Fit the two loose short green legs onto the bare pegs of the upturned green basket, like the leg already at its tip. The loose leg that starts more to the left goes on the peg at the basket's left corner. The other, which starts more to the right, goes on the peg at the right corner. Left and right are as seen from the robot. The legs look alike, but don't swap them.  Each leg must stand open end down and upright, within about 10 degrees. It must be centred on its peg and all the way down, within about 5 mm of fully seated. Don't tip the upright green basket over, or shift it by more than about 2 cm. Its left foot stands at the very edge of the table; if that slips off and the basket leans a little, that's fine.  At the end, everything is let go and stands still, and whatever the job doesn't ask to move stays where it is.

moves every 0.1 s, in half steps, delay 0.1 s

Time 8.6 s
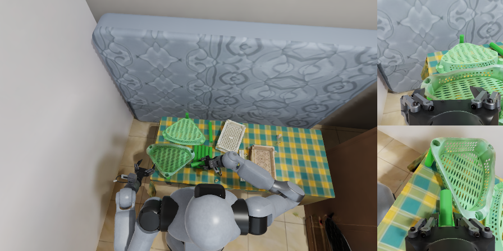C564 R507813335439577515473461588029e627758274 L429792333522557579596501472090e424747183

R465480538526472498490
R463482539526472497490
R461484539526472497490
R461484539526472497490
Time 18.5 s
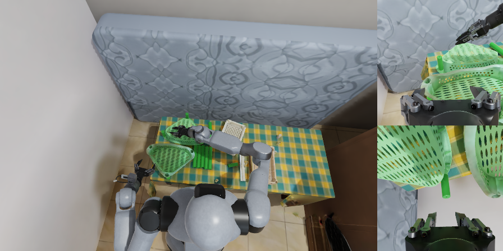C564 R464803391427559536448487416039e596742322 L429792333522557579596501472090e424747183

R538498476487516505500
R549496471481522506500
R542500479487516505500
R538498478487516505500
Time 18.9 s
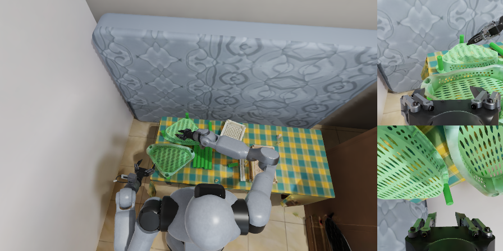C564 R473804387431561539438477425039e604745316 L429792333522557579596501472090e424747183

R551500473481524506500
R543500481487518505500
R538498478487516505500
R552498475481522506500
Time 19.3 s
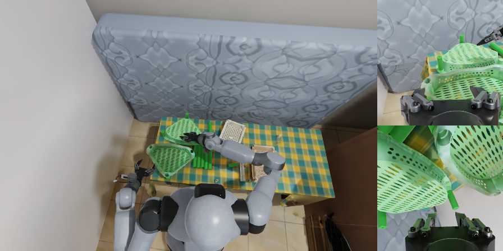C564 R482804382434563541429467437039e611747309 L429792333522557579596501472090e424747183

R543500483487518505500
R539500481487518505505
R549500473483522506505
R543500483489518504500
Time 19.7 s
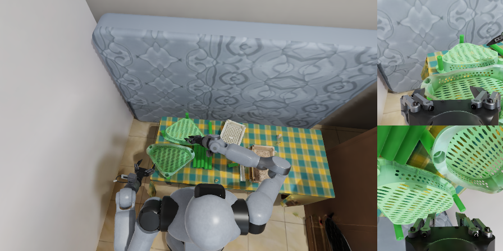C564 R493806377439567543422458454043e617748303 L429792333522557579596501472090e424747183

R541500481487518505500
R552502475481524506500
R544502485487518505500
R541500481487516505500
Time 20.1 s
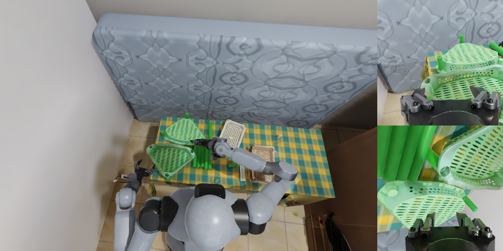C564 R502807373443570544418452470043e623747296 L429792333522557579596501472090e424747183

R554502476483524506500
R544502485488518503500
R539502479487516505500
R554504476481524506500
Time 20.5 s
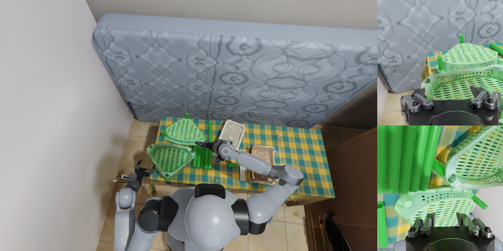C564 R511808368446573543417446487043e628746290 L429792333522557579596501472090e424747183

R548506486486518503500e519500463
R541502483489518504500e517502464
R554504476483524506500
R545504482486518503500
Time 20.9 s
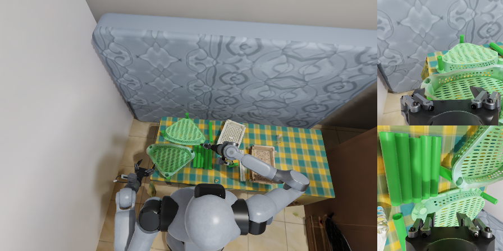C564 R522810363451577542418444507043e633744283 L429792333522557579596501472090e424747183

R542502485486518503500
R552506477481524506500
R546506486488518503500
R546506484488518503505
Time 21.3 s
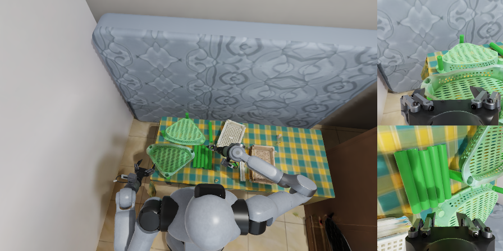C564 R532811359455580539422443526044e637740276 L429792333522557579596501472090e424747183

R554506474481524506505
R548506486486518503500
R544506486488518503500
R555508478483524506500
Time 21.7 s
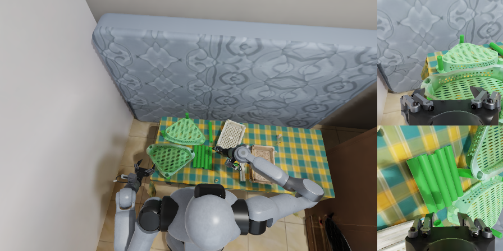C564 R540813355457583536428444541048e640736271 L429792333522557579596501472090e424747183

R548506484486518503500e512488469
R546506486486518503500e510490469
R553510479483524506500
R550510485488520501500
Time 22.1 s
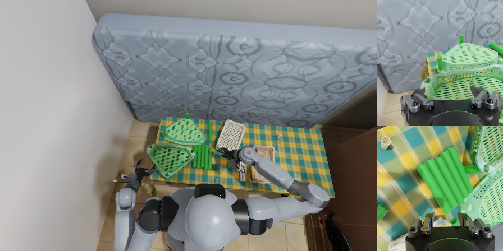C564 R551815350460586532437449558048e643732265 L429792333522557579596501472090e424747183

R548510486486520503500
R555512478481524506500
R553510489488518501500
R550510487488518501500
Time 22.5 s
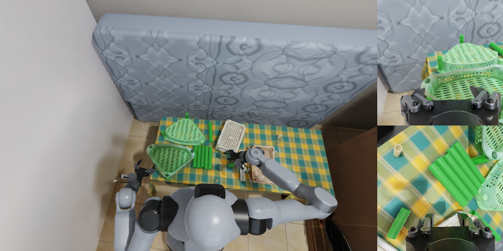C564 R560817346462588528446454571048e645727259 L429792333522557579596501472090e424747183

R557514478481526506500
R550514487486520503500
R551514489486520501505
R555516480482524504505
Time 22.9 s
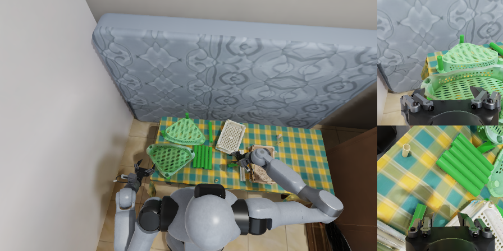C564 R568819341462590523459462583049e646722256 L429792333522557579596501472090e424747183

R553516489488520501500
R543516491488516503500
R538516488487516505500
R547518488488518501500
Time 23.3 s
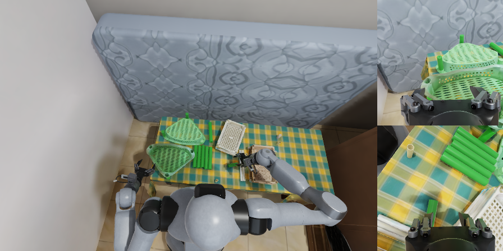C564 R578822338462591518471470591052e647719254 L429792333522557579596501472090e424747183

R535514491490514500500
R523516491492510502500
R519518494494510501500
R515518495494508499500
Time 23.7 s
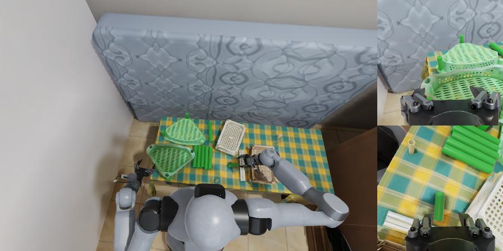C564 R582825336463591516479475594052e647718253 L429792333522557579596501472090e424747183

R514514497494506499500
R510512498496506501500
R508512498496506501500
R509514496496506501500
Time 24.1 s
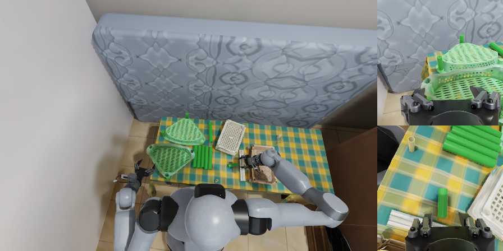C564 R584827335463592514482478596052e647718253 L429792333522557579596501472090e424747183

R508512498496506501500
R504508499
R500504500
R500504500
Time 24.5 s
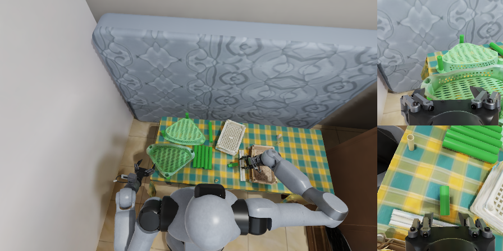C564 R585828335463592514485480597052e647719253 L429792333522557579596501472090e424747183

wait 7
R489528504500498502500
R477556509
R478554505498496502500
R485544505
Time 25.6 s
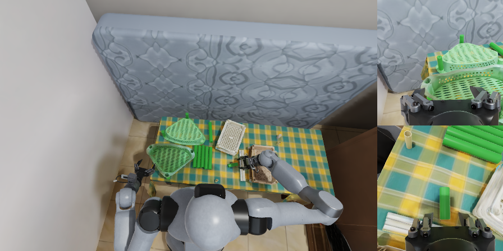C564 R582836336462591513484480597052e646725256 L429792333522557579596501472090e424747183

R488544509
R486536503
R492522502
R501508504502500498460
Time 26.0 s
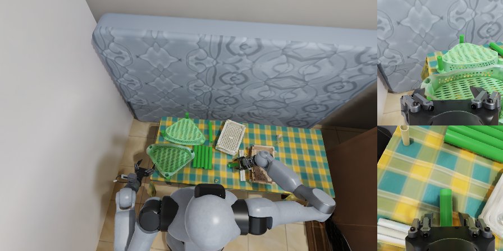C564 R580843337462592513483480596052e644730258 L429792333522557579596501472090e424747183

R500502502500500500460
R500500500500500500460
R500500500500500500473
R500500500500500500473
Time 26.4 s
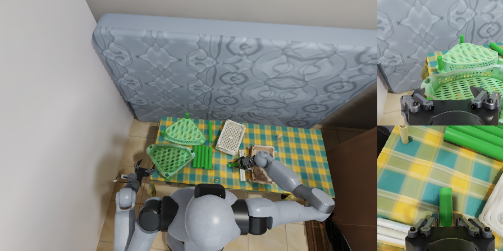C564 R580843337462592513484480597028e644730258 L429792333522557579596501472090e424747183

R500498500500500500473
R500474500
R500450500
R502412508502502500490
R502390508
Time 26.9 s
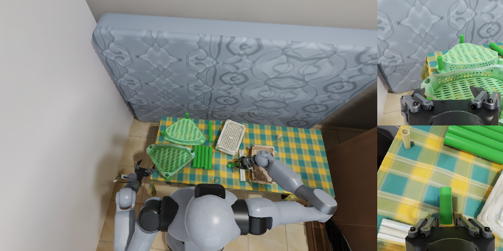C564 R580835336462592512485481597027e645727257 L429792333522557579596501472090e424747183

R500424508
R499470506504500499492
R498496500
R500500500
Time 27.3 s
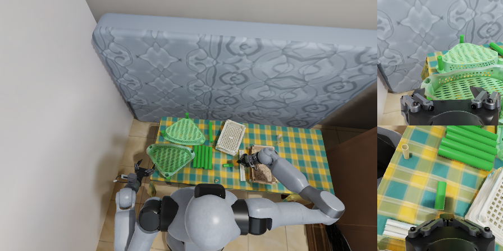C564 R579826337462592514485480597000e647722255 L429792333522557579596501472090e424747183

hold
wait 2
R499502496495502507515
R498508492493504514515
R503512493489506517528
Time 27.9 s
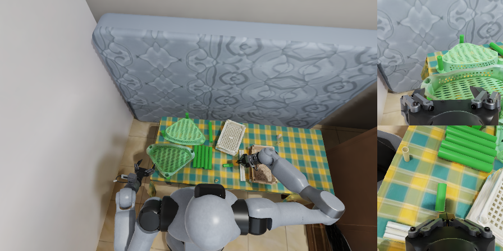C564 R579826336458590512487481597011e646722255 L429792333522557579596501472090e424747183

R501514496489506517519
R501514496491506516512
R501514496491506514519
R501514496491506514516
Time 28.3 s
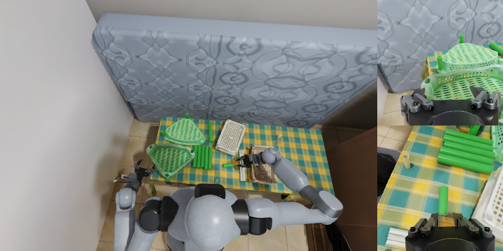C564 R579829335448585507493487599034e646724256 L429792333522557579596501472090e424747183

R500510498492504512511
R504508499495502505500
hold
hold
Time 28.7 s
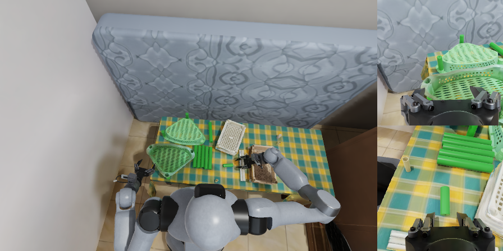C564 R579831335444583506496490599045e646726257 L429792333522557579596501472090e424747183

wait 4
R484518501
R474532502502502502500
R471538498
R485528495
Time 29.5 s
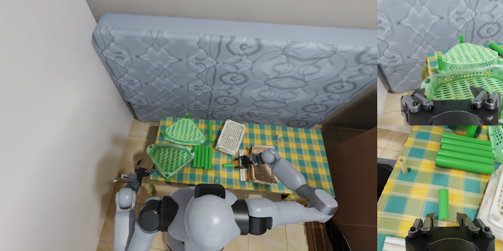C564 R574835335443582507496489599045e645729258 L429792333522557579596501472090e424747183

R487522499
R490522500
R489522498
R492518500
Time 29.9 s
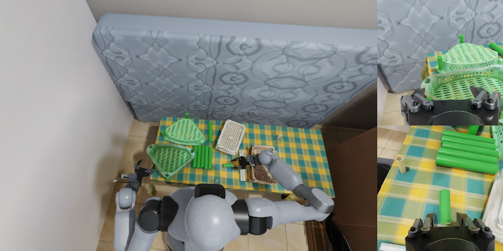C564 R571839336443582507496489599045e644732259 L429792333522557579596501472090e424747183

R496516499
R498512498
R498512498
R496512499
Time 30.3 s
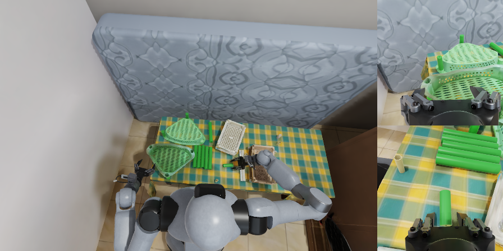C564 R570841336443582507496489599045e643734260 L429792333522557579596501472090e424747183

R496512499
R498508498
R500506498
R500506498500500498460
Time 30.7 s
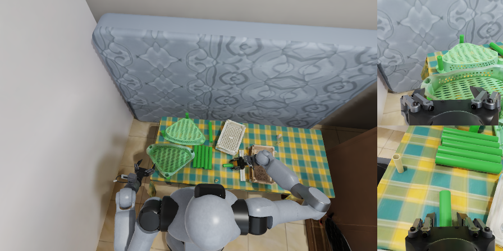C564 R570842336443582507496489599045e643735260 L429792333522557579596501472090e424747183

R500504498500500500460
R500502498500500500466
R502502500500500500473
R502502500500502500473
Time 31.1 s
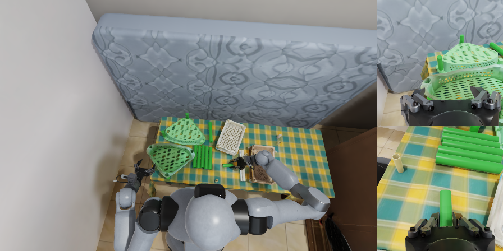C564 R569842336443582507497489599028e643735260 L429792333522557579596501472090e424747183

R502502498500502500473
hold
R503502497
R503502497
R503502497
R503502497
R503502497
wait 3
R502476498
R502452498
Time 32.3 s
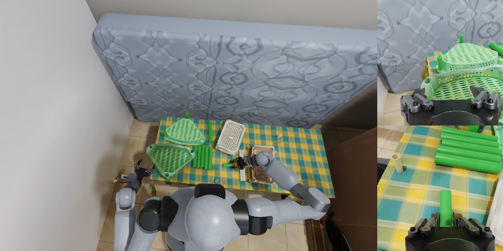C564 R570842335443582507497490599028e643733259 L429792333522557579596501472090e424747183

R495412505500496500490
R492388510502494498490
R493422516
R492468510
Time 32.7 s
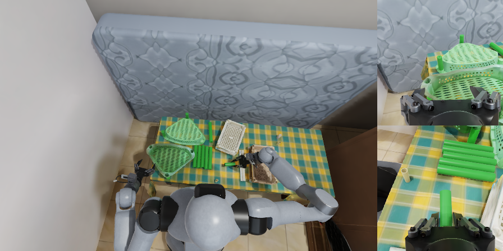C564 R570826335445583505495490599028e645727258 L429792333522557579596501472090e424747183

R494494501
R495496503
R495496503
R495496503
R495496503
R495496503
R495496503
R497496503
R497496505
R498498502
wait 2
R490488510507494494490
R483480518512488487490
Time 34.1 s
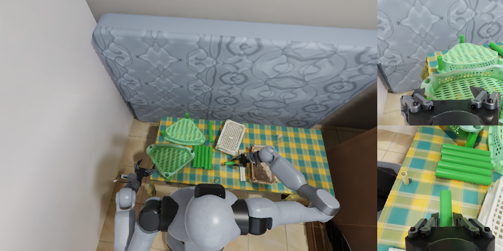C564 R570825336446584506494489599028e645727258 L429792333522557579596501472090e424747183

R469468525519482482490
R464464532522480479490
R460462533522478479490
R460466533522478479490
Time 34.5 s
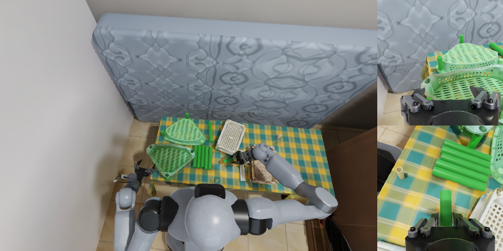C564 R565819342459590511478478595028e644729262 L429792333522557579596501472090e424747183

R460470533522480479490
R458472532522478479490
R458472532522478479490
R458474534522478479490
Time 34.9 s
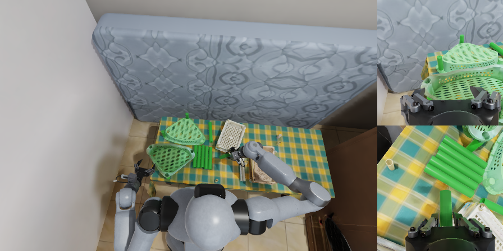C564 R558814349472594521460469586028e641734270 L429792333522557579596501472090e424747183

R458478532522478479490
R458478534522478477490
R456480532522480477490
R456480534522480479490
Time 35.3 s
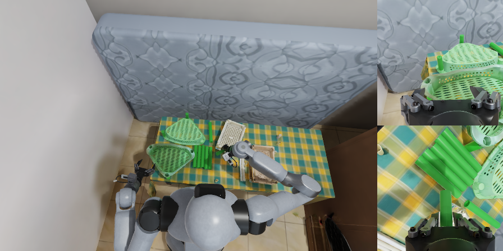C564 R551810356484593533443464574028e636738281 L429792333522557579596501472090e424747183

R458484532520478479490
R458484534520478477490
R458486534522478477490e466490569
R458486534522478477490e466482569
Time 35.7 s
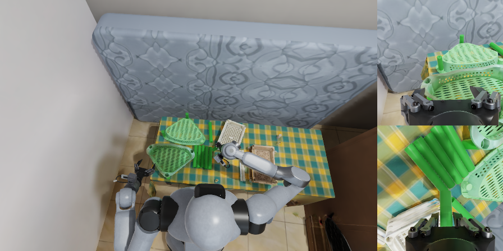C564 R543807363493589545427464558028e629740293 L429792333522557579596501472090e424747183

R460488535521478475490
R458492535522480477490
R461496537520480477490
R463498537519480475490e456478561
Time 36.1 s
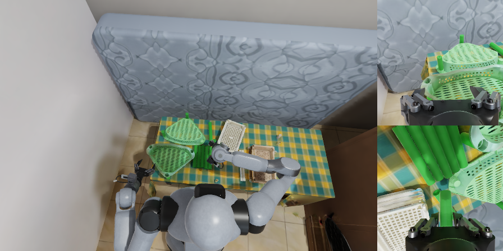C564 R535805371499581558414470541028e621739305 L429792333522557579596501472090e424747183

R463498539521480475490e454472561
R465500538521480475490
R465506536521480475490
R463510539521480475490
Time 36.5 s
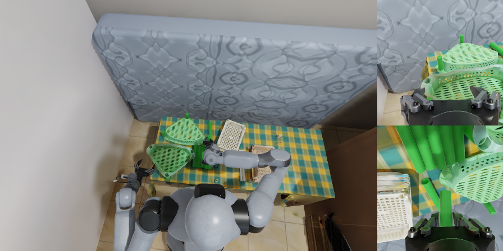C564 R527804379503571571405480524028e611736315 L429792333522557579596501472090e424747183

R466522534521480475490e451490539
R470528533521480475490e452492535
R486520519511488485490
R494524511510490488490
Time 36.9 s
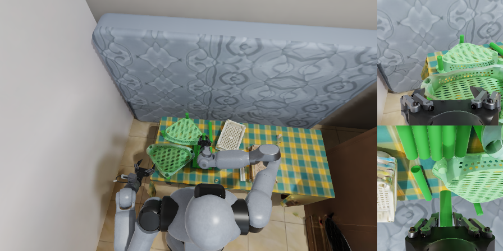C564 R521808384503561579401492510028e603736321 L429792333522557579596501472090e424747183

R496526511513488485490
R497530503510492488490
R498526500503496495490
R500522502
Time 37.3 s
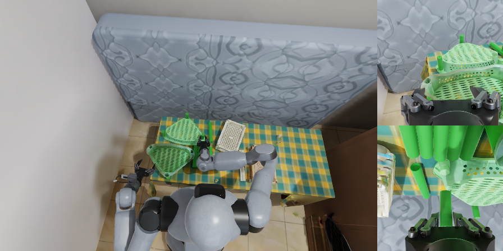C564 R520812385502555583400499504028e601738322 L429792333522557579596501472090e424747183

R502520502
R500518500
R498516500
R498514500
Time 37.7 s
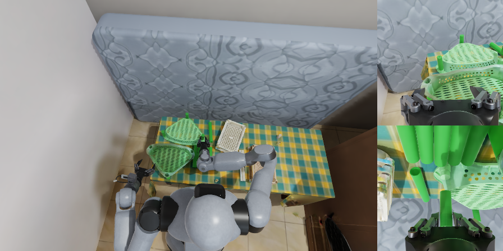C564 R520816385502555583400499504028e600739321 L429792333522557579596501472090e424747183

R500514500
R498514500
R500510500
hold
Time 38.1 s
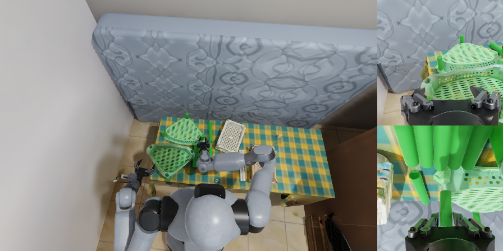C564 R520818385502555583400499504028e600740321 L429792333522557579596501472090e424747183

hold
hold
R499502496
R500504490
R502514491
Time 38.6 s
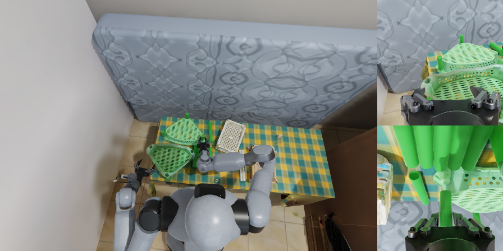C564 R521818385503555583400499504028e599741321 L429792333522557579596501472090e424747183

R499522494
R500516498
R500512500
R498514500e500520490
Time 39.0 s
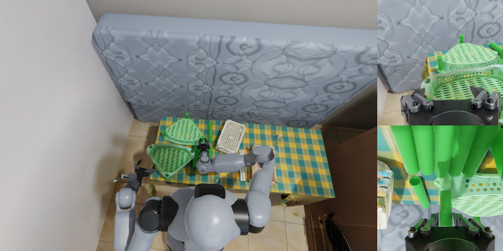C564 R520821384502555583400499504028e599743320 L429792333522557579596501472090e424747183

R500512500e500520490
R500510500
R503508503
R503510503
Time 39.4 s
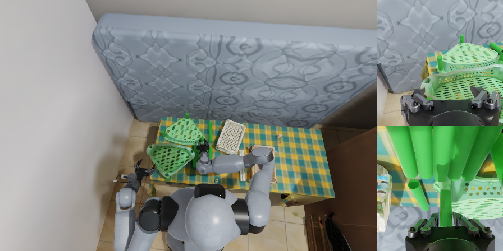C564 R520824384502555583400499504028e599745319 L429792333522557579596501472090e424747183

R500510502
R498510500
R498510500e500516490
R500506500e500514492
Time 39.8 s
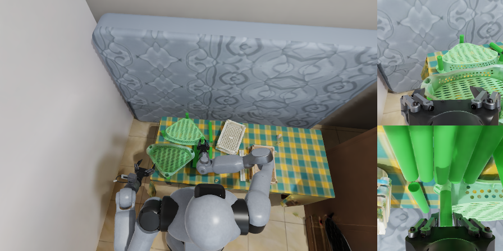C564 R520826384502555583400499503028e599746318 L429792333522557579596501472090e424747183

hold
R503498503
R503498503
R503498503
R503498503
R503498503
R502498502
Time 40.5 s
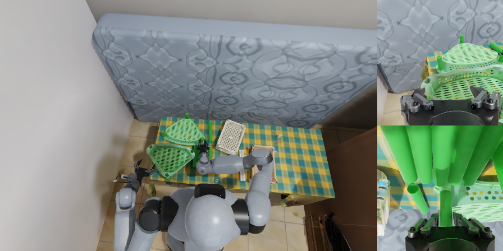C564 R520826384502555583400499503028e599748318 L429792333522557579596501472090e424747183

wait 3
R502504502
R502510502
R502512500
R500510498
R498506498
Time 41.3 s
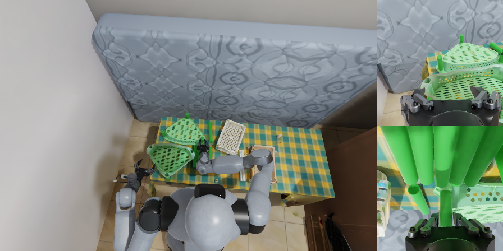C564 R521828385503555583400499504028e599748317 L429792333522557579596501472090e424747183

R498504498
R495504497
R495504497
R495502497
R495502497
R495502497
R495502497
R495502497
R497502497
hold
